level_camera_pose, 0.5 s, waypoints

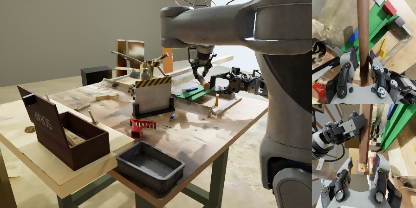R 262 294 1009, -95 1 30, 3 100 6, 55. L 213 283 1094, 0 89 45, 100 0 2, 25. Camera 427, 0 37 93, 100 0 0
R565574502405501530503600506055 L553571524500589545600500502025

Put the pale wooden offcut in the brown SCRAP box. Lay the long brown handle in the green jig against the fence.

R577572517404508528519591538056 L552571526512589544597499476000
